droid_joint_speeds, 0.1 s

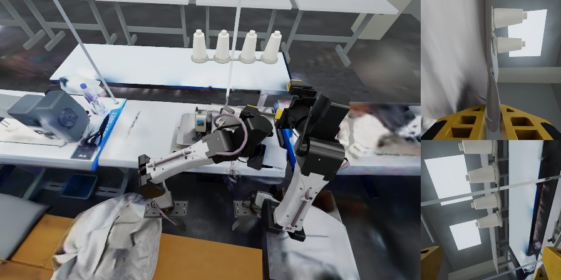R joints -16 65 124 -75 -19 91, 217 -224 534, 96 7 -28, -28 9 -95, 81. L joints -76 92 108 -36 -60 -102, 237 -129 459, 96 -24 -16, 14 -13 98, 9. Camera -190 21 929, 54 -2 -84, -1 -100 2

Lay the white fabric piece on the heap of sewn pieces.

[0.00, 0.00, 0.00, 0.00, 0.00, 0.00, 0.15, -0.05, 0.15, 0.07, 0.14, -0.08, 0.05, 1.00]
